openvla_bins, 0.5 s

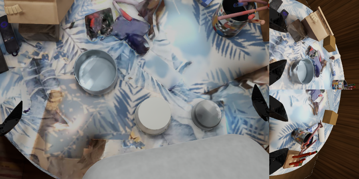R 342 -22 702, -17 -77 62, 90 -37 -22, 67. L -319 12 706, 39 -67 63, 78 60 16, 67. Camera 894, 0 -22 -98

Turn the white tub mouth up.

115 134 134 140 140 114 159 148 131 134 144 117 138 158
